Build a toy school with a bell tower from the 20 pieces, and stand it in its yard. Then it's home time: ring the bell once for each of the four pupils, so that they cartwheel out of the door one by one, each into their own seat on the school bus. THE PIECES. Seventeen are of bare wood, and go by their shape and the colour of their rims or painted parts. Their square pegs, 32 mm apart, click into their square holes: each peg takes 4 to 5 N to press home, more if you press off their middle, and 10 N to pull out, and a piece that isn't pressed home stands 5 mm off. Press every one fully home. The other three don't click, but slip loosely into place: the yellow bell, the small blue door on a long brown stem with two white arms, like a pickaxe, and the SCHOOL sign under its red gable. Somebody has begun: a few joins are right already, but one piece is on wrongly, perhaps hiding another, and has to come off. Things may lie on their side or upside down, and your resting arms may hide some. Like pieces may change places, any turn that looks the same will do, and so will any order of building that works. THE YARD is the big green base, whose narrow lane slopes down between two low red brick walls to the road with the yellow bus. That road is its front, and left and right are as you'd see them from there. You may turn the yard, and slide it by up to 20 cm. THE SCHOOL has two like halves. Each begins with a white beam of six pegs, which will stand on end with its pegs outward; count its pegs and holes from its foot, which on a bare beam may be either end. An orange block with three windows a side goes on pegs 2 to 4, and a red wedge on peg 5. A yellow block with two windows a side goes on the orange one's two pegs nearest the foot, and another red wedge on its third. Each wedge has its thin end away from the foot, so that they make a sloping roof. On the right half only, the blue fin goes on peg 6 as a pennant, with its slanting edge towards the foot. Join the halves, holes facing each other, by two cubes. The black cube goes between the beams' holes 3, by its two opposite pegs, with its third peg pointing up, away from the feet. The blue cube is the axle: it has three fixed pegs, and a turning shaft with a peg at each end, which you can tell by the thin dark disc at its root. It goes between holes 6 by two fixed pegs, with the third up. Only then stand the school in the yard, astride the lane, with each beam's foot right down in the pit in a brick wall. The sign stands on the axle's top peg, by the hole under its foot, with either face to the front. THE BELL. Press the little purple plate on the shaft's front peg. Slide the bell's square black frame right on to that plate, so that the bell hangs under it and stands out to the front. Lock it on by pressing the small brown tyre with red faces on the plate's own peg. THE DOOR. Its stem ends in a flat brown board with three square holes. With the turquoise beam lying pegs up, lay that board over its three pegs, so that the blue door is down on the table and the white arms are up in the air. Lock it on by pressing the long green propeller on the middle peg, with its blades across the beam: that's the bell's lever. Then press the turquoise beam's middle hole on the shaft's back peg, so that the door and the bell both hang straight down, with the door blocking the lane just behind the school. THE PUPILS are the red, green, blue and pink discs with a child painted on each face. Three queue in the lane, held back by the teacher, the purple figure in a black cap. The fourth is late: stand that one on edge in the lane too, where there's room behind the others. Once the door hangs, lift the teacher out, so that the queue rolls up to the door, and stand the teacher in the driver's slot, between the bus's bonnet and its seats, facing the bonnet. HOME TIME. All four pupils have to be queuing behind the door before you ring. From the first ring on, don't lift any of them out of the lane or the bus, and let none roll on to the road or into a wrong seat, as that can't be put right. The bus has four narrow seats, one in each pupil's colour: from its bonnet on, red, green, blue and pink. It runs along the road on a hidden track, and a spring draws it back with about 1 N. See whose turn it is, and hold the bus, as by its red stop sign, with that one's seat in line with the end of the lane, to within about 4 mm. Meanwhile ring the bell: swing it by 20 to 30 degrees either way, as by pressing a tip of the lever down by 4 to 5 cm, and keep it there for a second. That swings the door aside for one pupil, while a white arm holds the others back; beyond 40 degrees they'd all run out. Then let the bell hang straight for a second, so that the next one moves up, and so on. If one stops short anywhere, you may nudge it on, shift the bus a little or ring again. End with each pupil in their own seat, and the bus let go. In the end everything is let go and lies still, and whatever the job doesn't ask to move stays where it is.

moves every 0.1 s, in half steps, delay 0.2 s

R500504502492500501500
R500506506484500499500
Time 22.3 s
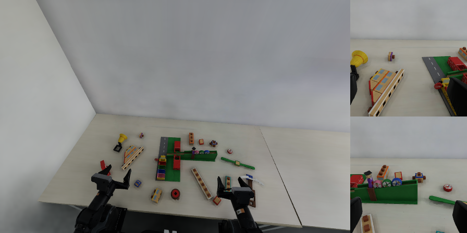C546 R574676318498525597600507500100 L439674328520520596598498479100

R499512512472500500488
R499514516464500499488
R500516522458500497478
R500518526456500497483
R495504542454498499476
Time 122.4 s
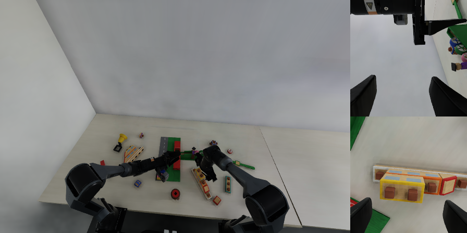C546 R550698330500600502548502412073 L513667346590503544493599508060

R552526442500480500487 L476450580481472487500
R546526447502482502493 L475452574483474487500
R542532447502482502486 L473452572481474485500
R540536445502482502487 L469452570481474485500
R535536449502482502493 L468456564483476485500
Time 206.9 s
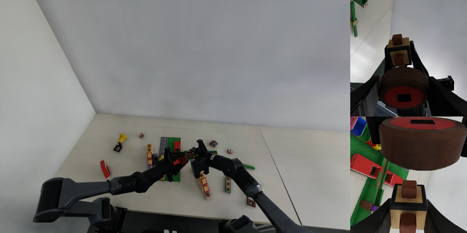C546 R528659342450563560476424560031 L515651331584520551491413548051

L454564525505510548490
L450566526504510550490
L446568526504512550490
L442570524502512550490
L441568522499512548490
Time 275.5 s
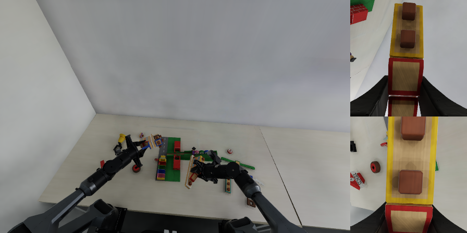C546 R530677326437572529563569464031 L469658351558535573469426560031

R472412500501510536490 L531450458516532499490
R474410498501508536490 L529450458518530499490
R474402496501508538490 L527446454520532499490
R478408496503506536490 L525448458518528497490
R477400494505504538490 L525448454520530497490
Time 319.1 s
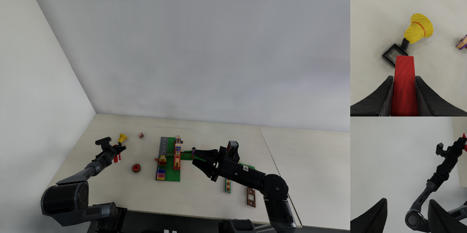C546 R522612312409510541503599484044 L415695368486571569594487532022

L560462522502520494490
L561462518502518496490
L569460517500520496490
L582454520498524496490
L561464514498518498490
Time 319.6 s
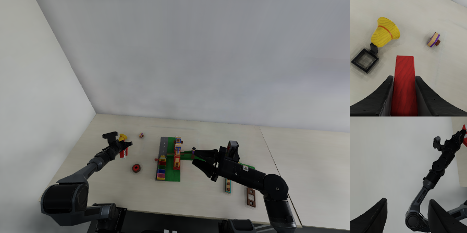C546 R522612312409510541503599484044 L428689374500572570597483518022

L559468510498516498490
L567468509496518498490
L579460512494520498490
L559468508496516500490
L559468506496514502490
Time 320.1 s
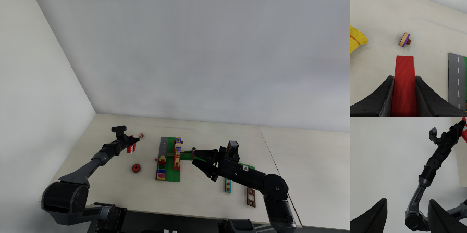C546 R522612312409510541503599484044 L442682378510573568598482506022

L567466505494514504490
L579460508494516504490
L556468504496512504490
L556470504496510504490
L564466503496510506490
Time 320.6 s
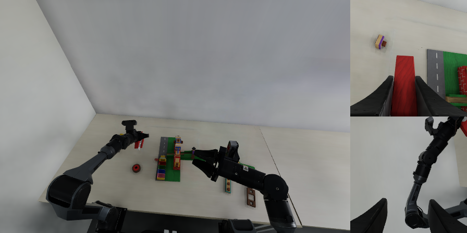C546 R522612312409510541503599484044 L455675381515575565599484496022

L577460507496512506490
L556466502498510506490
L554468502498506506490
L562468504499504508490
L577462505499504508490
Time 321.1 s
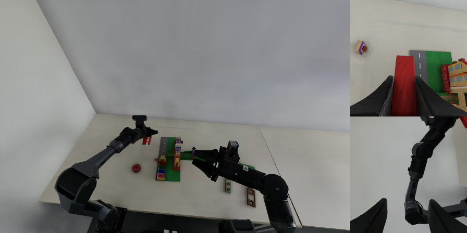C546 R522612312409510541503599484044 L467670383516577562599487490022

L556468502500504506490
L554470500500502506490
L562468500503500508490
L574464501503498510490
L556470498503500508490
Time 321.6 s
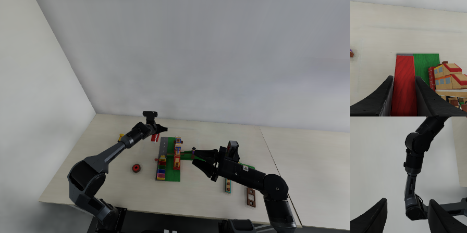C546 R522612312409510541503599484044 L481665386513577562599492488022

L554470492504496506490
L559468490506494506490
L571464489508492505490
L553470488506496504490
L549474484508494503490
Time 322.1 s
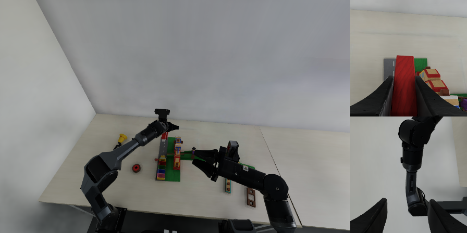C546 R522612312409510541503599484044 L496661386509576565599497490022

L547476483508492501490
L547476483508490501490
L543476481508492501490
L529478484508494501490
L517488485506496502490
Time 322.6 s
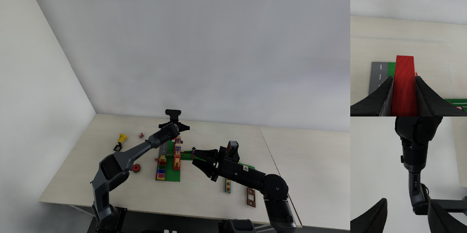C546 R522612312409510541503599484044 L508659384505573569600499494022

L507496487
L503500488
L503504488
L503508488
L505508488502498502490
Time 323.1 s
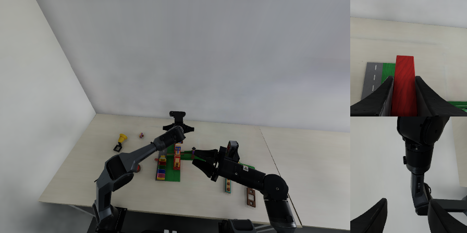C546 R522612312409510541503599484044 L511659383504571570600499496022

L507506487
L505500490
L501496490
L499492492
L499490492
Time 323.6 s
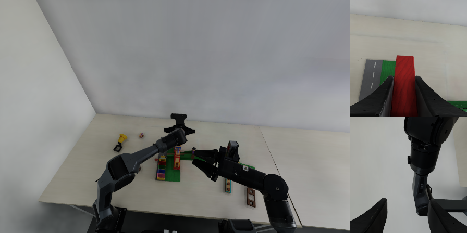C546 R522612312409510541503599484044 L512662382502571571600499497022

L499490492
L500490494
L498490494
L498488496
L498490498
L500494498
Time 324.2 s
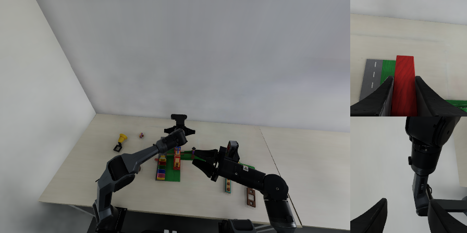C546 R522612312409510541503599484044 L513662381502571571600500497022

hold
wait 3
L500502498
L500504496498500500490
L500506496
L500506494498502500490
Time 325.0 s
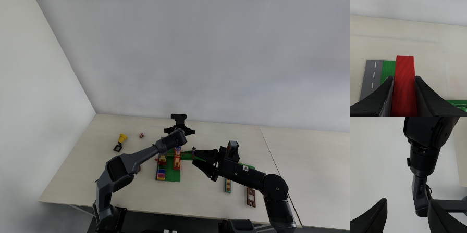C546 R522612312409510541503599484044 L512661381503570571600500496022

L500506496
L502502498
L504502498
hold
L504502498
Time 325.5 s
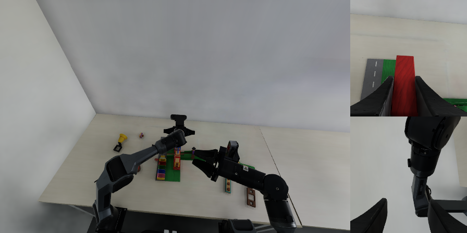C546 R522612312409510541503599484044 L512662381503571571600500496022

L506504496
L504504496
L504504498
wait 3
L500504500
L500506500
L500504500
hold
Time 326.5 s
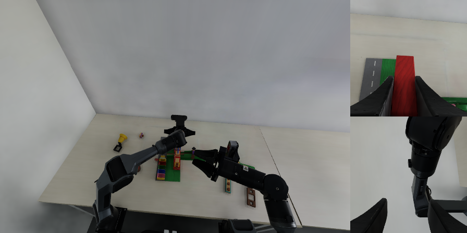C546 R522612312409510541503599484044 L513662380503571571600500495022

L498504500
L498506500
L500506500
L498504500
L498506500
L498510500
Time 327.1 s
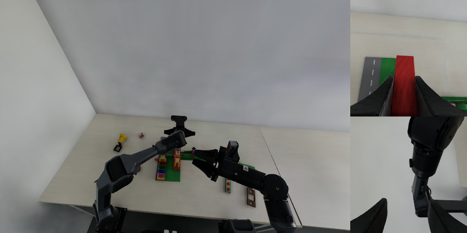C546 R522612312409510541503599484044 L513663380504571570600499495022

L498512500
L498516500
L500518500
L500522500
L500520500
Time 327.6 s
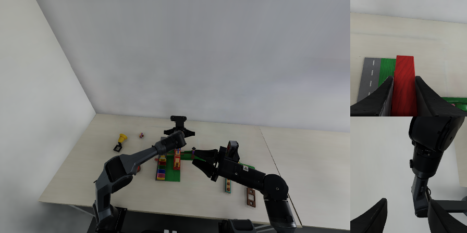C546 R522612312409510541503599484044 L513663380504570571600499495022

L500516500
L500514500
L500514500
L500512500
L500512500
L500510500
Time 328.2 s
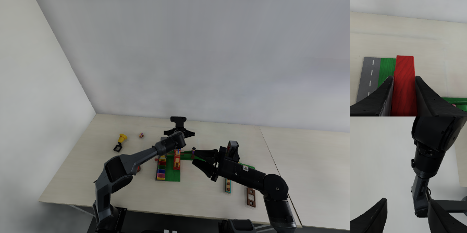C546 R522612312409510541503599484044 L513665380504570571600499496022

L500506500
hold
hold
L500502500498500500520
L500502500498500500520
L498502500498500502516
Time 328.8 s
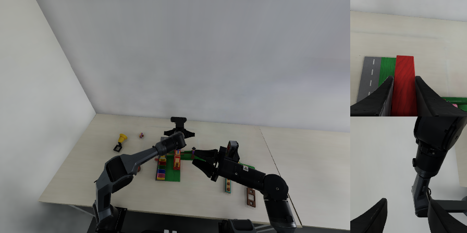C546 R522612312409510541503599484044 L513665380504571571600499496025

hold
L498496500
L498494500
L498494500
L498496502
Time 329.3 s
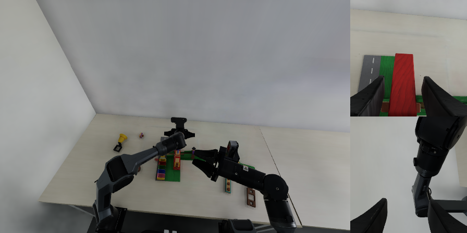C546 R522612312409510541503599484044 L513666380503571570600500495041

hold
hold
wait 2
R503506520498508502500 L499482484
R509512539496516504500 L498466466
R517524563492524507489 L491446453
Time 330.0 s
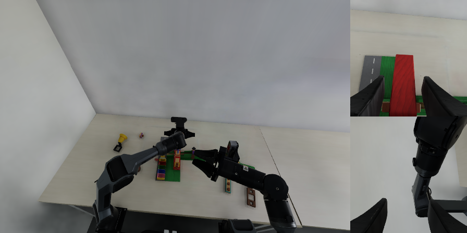C546 R522612312410509542503599484044 L513666380503571570600500496041

R521536575490530507489 L484430445500500498500
R519534565492526505494 L481436455
R520536561492526503485 L463456491494504502500
R522538559492526503486 L445478522490506505500
R524544562492528503493 L431488543488506507500
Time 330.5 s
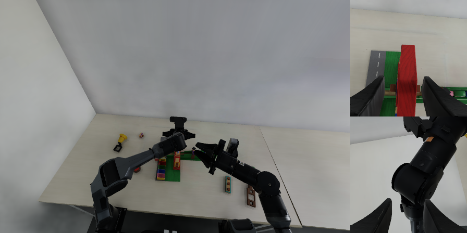C546 R526617325419508558495598479027 L510656371503572569600501495041

R517534543494520500500 L446490534492504505500
R519538543492520499487 L448492534494506502500
R521546545490522497487 L445492538494508500500
R526556552488526497495 L435492547494510500500
R519544539492518497500 L452494535498508500500
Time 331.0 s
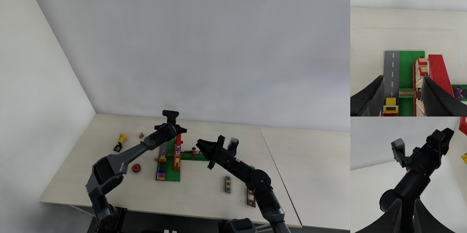C546 R530624336429511570490596475006 L498656379501578562600505492041

R521550537492518495494 L456504535496508500500
R521556539489520493494 L455514539494508500500
R525566544487522491500 L443524546492510503500
R518550533490516495500 L458518535496508502500
R520554531489516493500 L462530535494508502505
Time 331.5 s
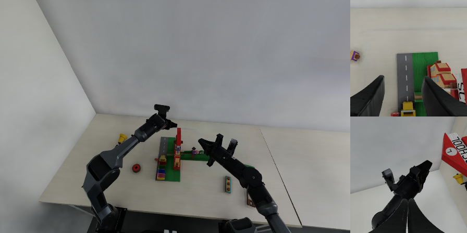C546 R535635345441519579489595469000 L486657387502582557599507487041

R520562531487518491500 L463544539492508503505
R524572534487520487500 L455554545490508503500
R518554525489514491500 L466542534492506503500
R518556523489514489500 L466546530492506501500
R520564523487514487500 L464550533492506501500
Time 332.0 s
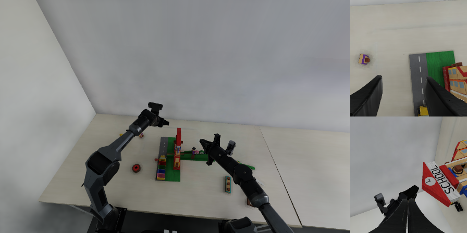C546 R540647353454530583490592462000 L476665395501586551598509483046

R524578526485518483500 L459560537490506501500
R519560517489512487500 L468548528492504501500
R519558513489512485500 L468552526492504501500
R521564513487512485500 L464556527492504499500
R525578516485516481500 L460566529490506499500
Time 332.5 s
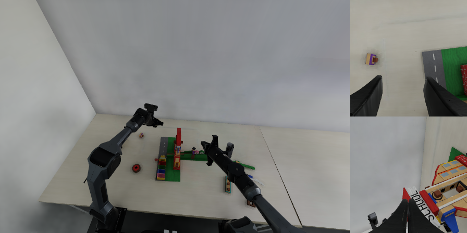C546 R544659357465540585493589455000 L468674400501589545598509480046

R519558511489512485500 L469552522492502499500
R519558507489510483500 L467554520492502499500
R522562504489510481500 L463558521492502499500
R527576506484512477500 L460568525492504499500
R518556503489508483500 L467552518494502498500
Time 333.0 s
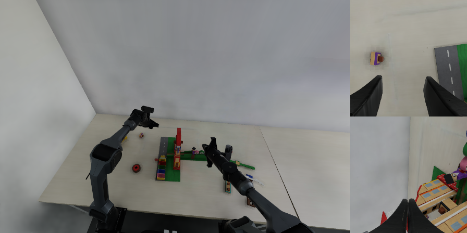C546 R549672360478551583497585447000 L461686404502593537597507476046

R520554501491506483500 L467552516494502496500
R522560498489508481500 L461558517494502496500
R528570498486510477500 L457568517492502495500
R520550497491506481500 L465552515494500496500
R524550494490506479500 L465554513494500496500
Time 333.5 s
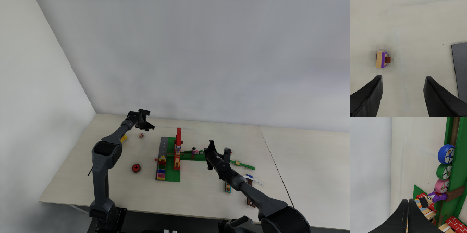C546 R554685361492561579503579439000 L453698408504595530597504474046

R528556492488506475500 L463558513496500494500
R531564492486508473500 L461564515496500494500
R539570489486508469500 L469564516
R543574489485510465500 L483564517
R535558489488506471500 L493548515
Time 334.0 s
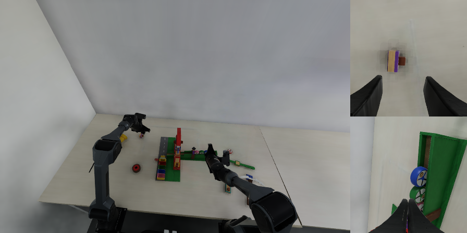C546 R560697361506568573511572432000 L445711409506597524597500474046

R534550496492504474500 L499526510
R530544500494502476500 L498508506
R528542500494502478500 L500502504
R524536500495502480500
R514520501497500486500
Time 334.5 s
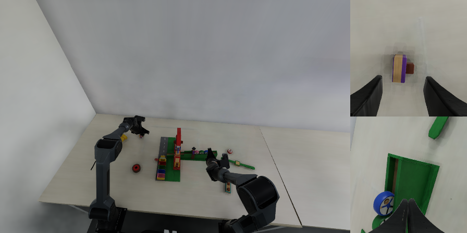C546 R567709360522571567519564425000 L444716410506597524596500474046

R509512507499498492500
R503508516
R501508518
R505508518
R505508518
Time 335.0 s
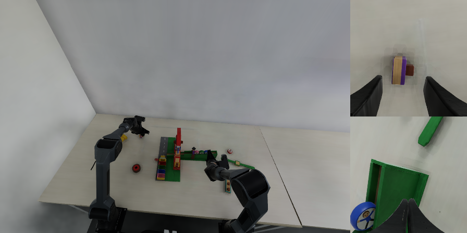C546 R569714360526572565522561424000 L444717411507597525597500474046

R505506518
R503506516
R503502512
R501498508
R500496506
